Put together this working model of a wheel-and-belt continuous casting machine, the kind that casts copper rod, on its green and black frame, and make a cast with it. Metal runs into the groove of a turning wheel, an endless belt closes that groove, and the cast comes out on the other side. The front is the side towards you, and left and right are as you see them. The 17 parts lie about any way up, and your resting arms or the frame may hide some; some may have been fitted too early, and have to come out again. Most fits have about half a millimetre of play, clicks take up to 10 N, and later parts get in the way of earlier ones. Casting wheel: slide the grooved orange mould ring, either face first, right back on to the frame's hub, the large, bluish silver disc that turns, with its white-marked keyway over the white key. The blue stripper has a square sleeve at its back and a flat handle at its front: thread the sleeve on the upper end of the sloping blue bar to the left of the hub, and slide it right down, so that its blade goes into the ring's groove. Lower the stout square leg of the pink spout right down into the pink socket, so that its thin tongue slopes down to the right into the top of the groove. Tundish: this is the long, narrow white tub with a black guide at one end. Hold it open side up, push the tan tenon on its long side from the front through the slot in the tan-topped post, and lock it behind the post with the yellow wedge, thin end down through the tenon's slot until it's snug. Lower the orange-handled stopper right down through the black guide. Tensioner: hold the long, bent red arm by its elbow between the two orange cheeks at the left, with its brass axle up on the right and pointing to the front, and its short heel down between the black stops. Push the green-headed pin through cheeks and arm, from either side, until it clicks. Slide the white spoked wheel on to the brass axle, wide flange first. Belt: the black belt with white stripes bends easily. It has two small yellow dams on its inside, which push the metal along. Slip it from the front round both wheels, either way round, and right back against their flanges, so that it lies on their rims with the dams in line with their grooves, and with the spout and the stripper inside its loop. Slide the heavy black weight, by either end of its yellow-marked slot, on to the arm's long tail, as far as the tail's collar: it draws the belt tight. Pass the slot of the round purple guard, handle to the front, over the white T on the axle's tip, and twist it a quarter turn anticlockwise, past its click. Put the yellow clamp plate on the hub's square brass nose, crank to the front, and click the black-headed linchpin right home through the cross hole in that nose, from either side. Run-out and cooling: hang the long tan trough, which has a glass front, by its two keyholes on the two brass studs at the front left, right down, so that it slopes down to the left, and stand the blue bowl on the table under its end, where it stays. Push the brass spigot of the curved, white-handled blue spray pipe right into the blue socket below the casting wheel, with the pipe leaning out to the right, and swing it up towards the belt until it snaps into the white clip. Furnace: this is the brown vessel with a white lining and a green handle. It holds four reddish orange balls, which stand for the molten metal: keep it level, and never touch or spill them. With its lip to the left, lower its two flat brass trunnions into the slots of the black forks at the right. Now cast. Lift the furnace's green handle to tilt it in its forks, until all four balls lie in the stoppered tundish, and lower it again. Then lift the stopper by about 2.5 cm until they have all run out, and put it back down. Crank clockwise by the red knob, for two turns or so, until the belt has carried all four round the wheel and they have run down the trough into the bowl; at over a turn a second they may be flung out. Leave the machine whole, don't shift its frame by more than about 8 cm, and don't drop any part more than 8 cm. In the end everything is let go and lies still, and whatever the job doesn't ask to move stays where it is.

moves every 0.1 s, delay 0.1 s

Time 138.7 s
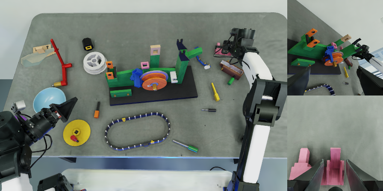C565 R599706412512571570599500483023 L443647317559526576559421481069

R501500500500500501478
R501500500500500501477
R501501499500500501477
hold
hold
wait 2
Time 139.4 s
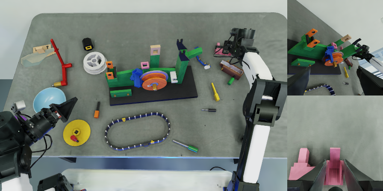C565 R599706413512571570599500483023 L443647317559526576559421481069

R501492500 L502500502501502502517
R501483499 L504499504502504504517
R491475498501500505490 L506498506504506505510
R480468498502500510490 L507496506506507506500
R472465498502500514490 L508495506506507507500
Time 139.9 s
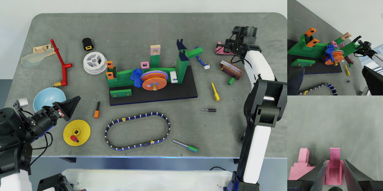C565 R598700411508571570598506483023 L445647319562527573561424476086

R468467495501500515490 L508495506506507507500
R469470494501500515490 L507496506506507506500
R469471492500501515490 L508496508507508506500
R469471491500501516490 L510495508508509507500
R470472491500500515490 L511494507508509507500
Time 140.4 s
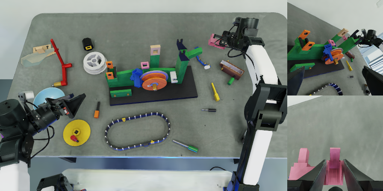C565 R584687409493571570594528481023 L448647322568527568564433463086

R470472490500500516490 L512494508508510508500
R469474487498500516490 L513495509508511509500
R470475487498500515490 L512496509508511509500
R470475485497500515490 L511496509508511508500
R471474484497500516490 L512496509508511508500
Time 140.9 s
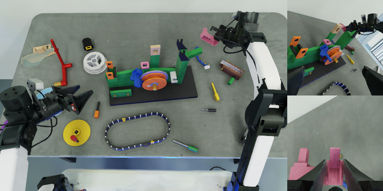C565 R571675404477569569585549480023 L453646327574529561565445447086

R472475484497500515490 L513497508507511508500
R472475483496500515490 L513497507507511508500
R471475481495500515490 L512497508507511508500
R473475481495499514490 L512497508507511508500
R473474480495499514490 L512497507507511508500
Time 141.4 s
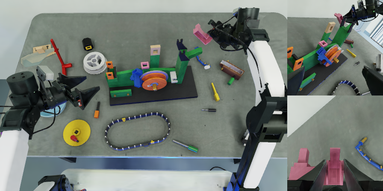C565 R559664396462566565572565476023 L458645332579533552561460432086

R474474479495499514490 L513498507507511508500
R474474479495499514490 L512498507507511508500
R474474477494499514490 L512499508507511508500
R475475475493499514490 L512499509507511508500
R476476476493499513490 L511499508506511508500
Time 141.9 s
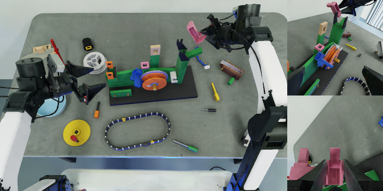C565 R548653387448562559556577469023 L464643336582537543553475419086

R477475475493499513490 L511499508506510508500
R477475473492499514490 L512500508507511508500
R478475473492499513490 L511500508506510508500
R478476473491498513490 L511500508506510508500
R478477471490498513490 L512500508506511509500
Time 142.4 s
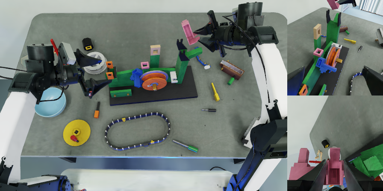C565 R539643376435557551540582460023 L468642341583543534542491410086

R479477472491498512490 L511501507506511508500
R478477471490498512490 L512501508506511509500
R477479470488499512490 L513500509506512509500
R481484474489499510490 L511501507505510508500
R478489477486500508490 L511503507505510508500
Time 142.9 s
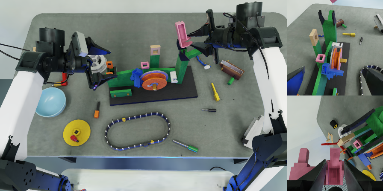C565 R530634364425552541526580447024 L474641346582551526527506404086

R474495477483501508490 L513502509506512509500
R469504480479502506490 L516505509505512509500
R470510484478503503490 L517508507504510508500
R470517488478504500490 L516510504502506505500
R471522489478506498490 L515511502500503502500
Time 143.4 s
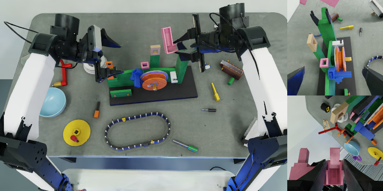C565 R516637357422557527518562424024 L481643350579558519511518402086

R471522489479506497490 L509508501
R471522488480507496490 L505506500
R482514492487505497490 L501504500
R484512492488505496490 L501504499
R485512492489505496490 L501504499
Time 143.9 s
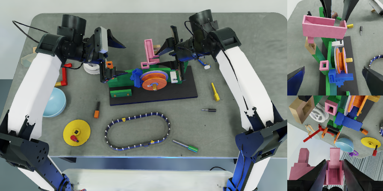C565 R505646354427566517514539409024 L483644351579558520510520402086

R483514489488504496490 L501504499
R491509493492503497490 L502503499
R493506494494503497490 L501503499
R493506494495502497490 L501503499
R491507493495502497490 L501503499
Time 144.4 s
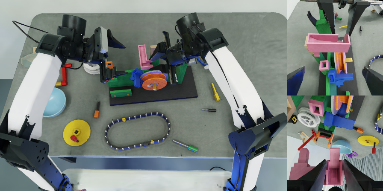C565 R499651350430570511511527404024 L483644351579559519510519402086

R493506494495502497490 L501503499
R495504495496502498490 L501503499
R495504495496502498490 L502503499
R496505495496502498490 L501502499
R495506494496501497490
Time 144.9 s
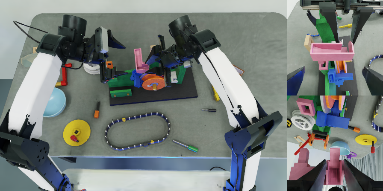C565 R496654349432573509509520402024 L483645351579559519510519402086

R497503495497501498490
R499502497
R500500498
hold
hold
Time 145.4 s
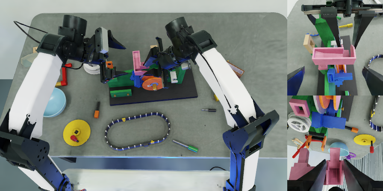C565 R495655348433574507509518402024 L483645351579559519510518402086

hold
hold
hold
hold
hold
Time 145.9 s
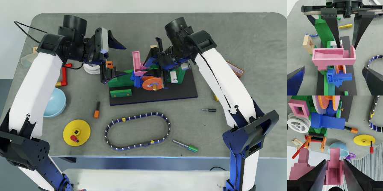C565 R495655348433574507509517402024 L483645351579559518510518402086

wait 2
L506505502499500499500
L512511503
L516513505
L514511505501500499500
L510508506
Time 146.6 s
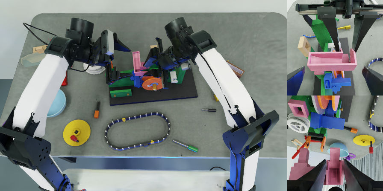C565 R495655348433574507509517402024 L488649351580557516509516402086

L507507506
L506506505
L505506504
L505506504
L505506505
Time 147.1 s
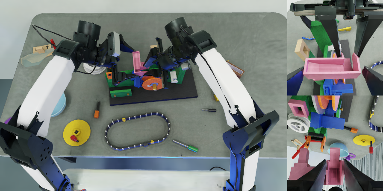C565 R495655348433574507509517402024 L492651352581557516509516402086

L505506505
L502505504501499501460
L500503503501499501460
L499502502500499501460
L499502501500499501460
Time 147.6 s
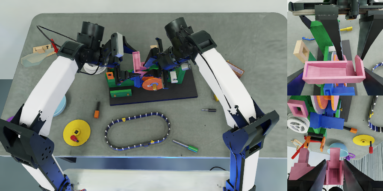C565 R495655347434574507509517402024 L493652352581557517509516402077

L499502501500499501460
L499502502
L499502502
L499502501
L499502501
L499502502
L499502501
L499502501
L499502502
L499502502
L499502501
L499502501
L499502502
L499502502
L499502501
L499502501
L499502501
L499502501
L499502501
L499502501
L499502501
L499502501
L499502501
L499502501
L499501501
hold
R500500500500500500517
R500500500500500500517
R500500500500500500514
R502502497 L501498499
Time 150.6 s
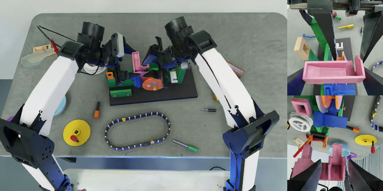C565 R495654349433573509508519402039 L492653353579559518510516402077

R508496495 L501497499
R513490495 L501497499
R523483493499499498531 L501497500
R529480490500498497531 L501497500
R530489486507496495519 L504500504499501499490
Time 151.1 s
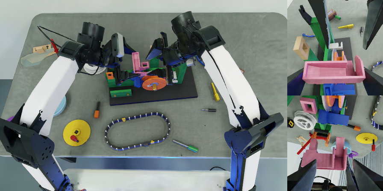C565 R501647349433573511507522403066 L492654353579559518510515402077

R527499482513495494500 L508503507497501500490
R525504484518494493500 L512509512493501501490
R525504488520494493500 L515513515491500502490
R526504489521494493500 L514516515490500503490
R526504489521494492500 L513516513490500503490
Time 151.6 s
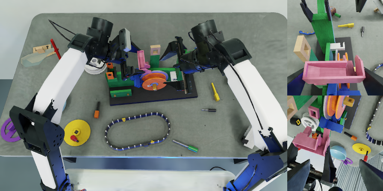C565 R513646341437573525517545412069 L498659359577563511510505401077

R526503489521494492500 L507513507494500501490
R526504489521495492500 L503513503
R526504489521495492500 L501505501
R525503489521494493500 L501499502
R525503489521494492500 L501497501
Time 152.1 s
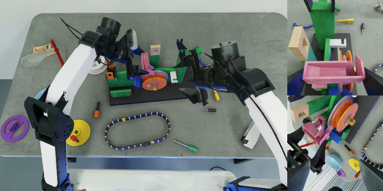C565 R524646334440567544528569433069 L500665361576565507510499401077

R525503488521494492500 L501497501
R525502488521495492500 L501497501
R525502489521494492500 L501497501
R525501489522494492500 L500497501
R524501488522494492500 L501497501
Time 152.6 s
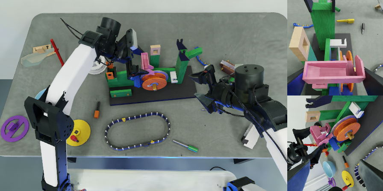C565 R536646329443556561539583460069 L500665361576565507510499401077

R523500486521493493500 L501497501
R522500486521493493500 L501497500
R522501486521493492500 L500497501
R521500486521493492500 L500497501
R512500490514494494500 L501497500
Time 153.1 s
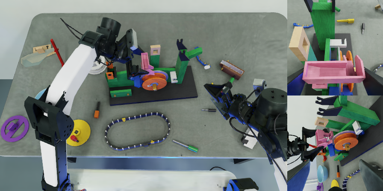C565 R547646322443539572549587491069 L500665361576565507510499401077

R509500491512495495500 L501497501
R511501491512495496500 L501496501
R512501490512496496500 L500496500
R505500493508496497500 L500496501
R504500494507496497500 L501496501
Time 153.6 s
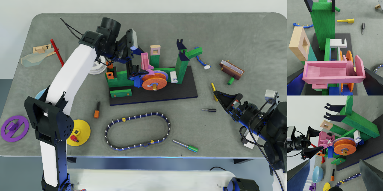C565 R552645319441530575553584508069 L500665361576565507510499401077

R505501494507497497500 L501497500
R505501493507497497500 L500497500
R505501494507497497500 L500497500
R505501494506497497500 L500496501
R505501494506497497500 L501496501
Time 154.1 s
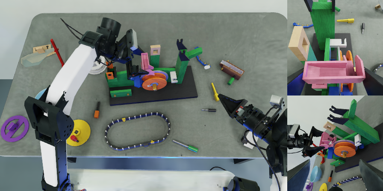C565 R555646318440524577555582517069 L500665361576565507510499401077

R502501495504497498500 L500496501
R499501496502498498500 L500496501
R498501497 L501496501
R499502498 L500496501
R499502498 L501496500
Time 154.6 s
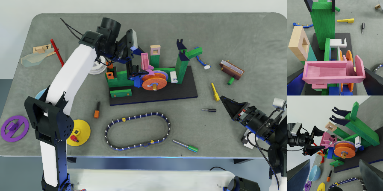C565 R556645317439522576556580521069 L500665361576565507510499401077

R499502498 L501496501
R499502498 L500496501
R499502498 L500496501
R499502498 L500496501
R499502498 L501496501
R499502499 L500496501
L500496500
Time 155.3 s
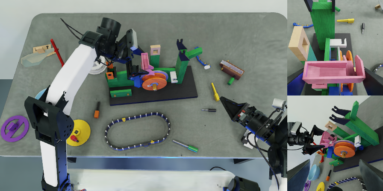C565 R556645316439523576557580521069 L500665361576565507510499401077

L501496500
L501496501
L500497501
L500496500
L500497500
L500497500
L500497500
L500497500
L500497500
L500497500
L501498500
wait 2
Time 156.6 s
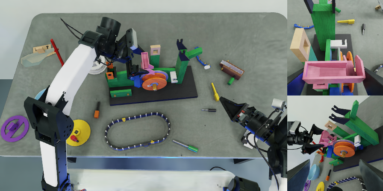C565 R556646316439523576557580521069 L500664361576565508510500401077

hold
L500502500
L501505500
L501506500
L500503500
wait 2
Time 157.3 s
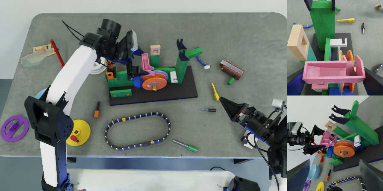C565 R556646316439523576557580521069 L500666361576564508510500401077

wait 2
L500501500500501499490
L500504500
L501506500
L501507500
L500508501
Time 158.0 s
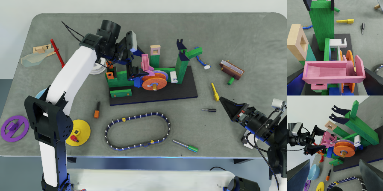C565 R556646316439523576557580521069 L500667361577563507509500400077

L500509500
L500506500
L500506500
L501506500
L501505500
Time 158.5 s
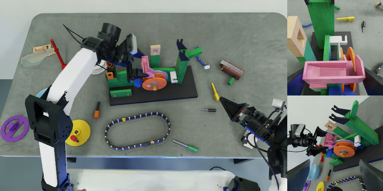C565 R556646316439523576557580521069 L500671361577563507509500400077

L500506500
L500507500
L500506500
L500503500
hold
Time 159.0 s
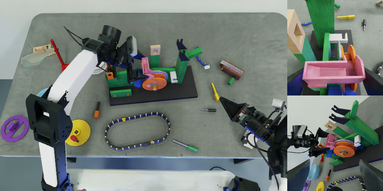C565 R556646316439523576557580521069 L500672361577563507509500400077

hold
hold
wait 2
R504504498499501498500 L500501500499500501514
R507508497497502496500 L500501500499500501511
R511513494494504494500 L500501500499500501509
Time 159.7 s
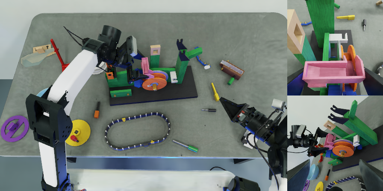C565 R557647316441526576558579519069 L500672361577563507509500400086

R513516493493505492500 L500502500
R518523490491506489500 L494497500
R521527488490507486500 L487492499
R523530486488508484500 L480485496499499499483
R524531485487508484500 L474480494499497498483
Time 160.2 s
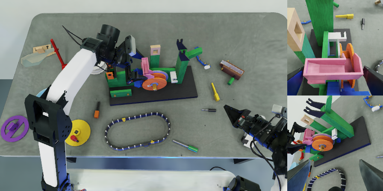C565 R565658311455546576572569501069 L496670360577564506510499400079

R516520489492505489500 L483485494499498498491
R516520489492505490500 L480487488495493495494
R519524488490506488500 L472484480492487491493
R515520490492505490500 L474485481490489492493
R516521488491505490500 L483487486493489491500
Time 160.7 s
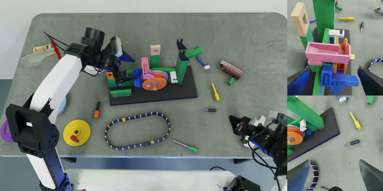C565 R573668306472564572583553485069 L487664356580558514521494402070

R519524487490506488500 L485494483492487491500
R515519489492505491500 L487492489495490493500
R500500500500500500500 L500500500500500500500
R500500500500500500500 L500500500500500500500
L498500498
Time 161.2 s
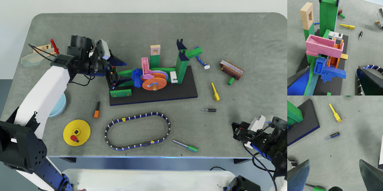C565 R577674303481571568587544478069 L484665351582554516528485405070

R502502499 L497495500
L499497501
hold
hold
R503505497498501498500 L495499498500497500500
R506509495496503496500 L491499495500494499500
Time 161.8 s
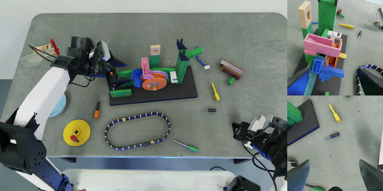C565 R578675303483572567587543477069 L483664350583553518530485406070

R511514492494504493500 L486499493500490499500
R515517490492505491500 L483499492500488499500
R520522486490506488500 L479499489500485498500
R523524484488507485500 L475499486500482497500
R525527483487508484500 L472499485500479497500
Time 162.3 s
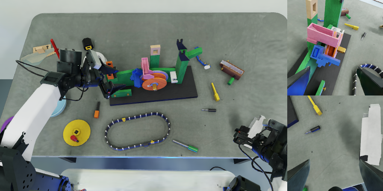C565 R585684298500582557590525465069 L475664343580551532546483413070

R526528484488508484500 L471498484500478497500
R523524487490507487500 L470498484500478497500
R521519490493506488500 L469498483500478497500
R514516499496504493500 L469499483500478497500
R509515505499502496500 L469499482500478497500
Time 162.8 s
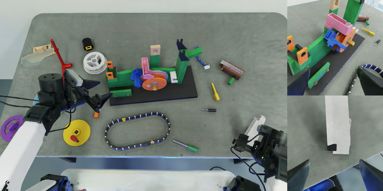C565 R594696291520589541589501455069 L461664333567548557571480433070

R505507507 L468499482500478497500
R503501504 L468499482499477497500
R502499502 L468500481499477496500
L469502481498478496500
L479502488498485498500
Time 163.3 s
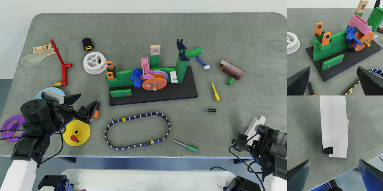C565 R594698293521588542589500455069 L447663324548544576588475459070

R501499501 L481501490499488498500
R501500501 L481501489499487498500
L481500489499487499500
L487500493499491500500
L488501494500493500500
